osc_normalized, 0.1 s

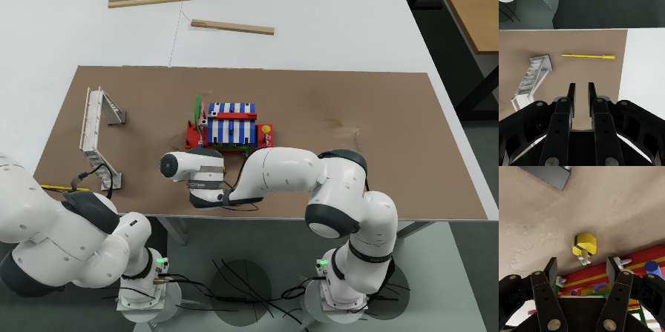R 347 112 69, 43 -29 -86, 55 83 -1, 64. L 235 700 401, 0 0 -100, 2 100 0, 17. Camera -189 -7 1126, 46 -1 -89, 0 -100 2

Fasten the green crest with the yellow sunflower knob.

[0.000, 0.000, 0.000, 0.000, 0.000, 0.000, -0.46, 0.000, 0.000, 0.000, 0.000, 0.000, 0.000, 0.61]
